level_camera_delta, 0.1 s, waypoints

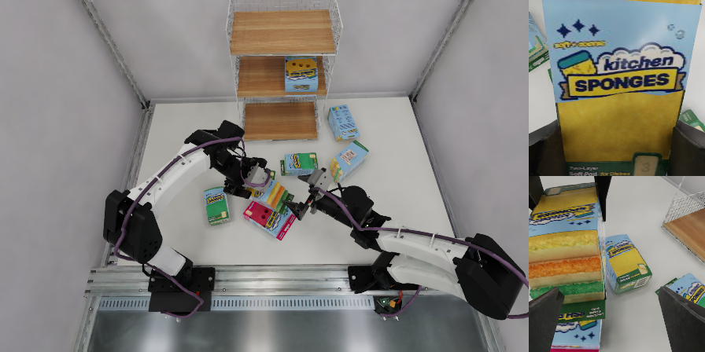R 56 754 377, -83 6 55, 55 -11 83, 85. L -70 776 405, 58 81 -9, -43 21 -88, 68. Camera 939, -3 87 49, 100 4 0

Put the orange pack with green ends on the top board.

R491494492508494492501 L506486508502501498460
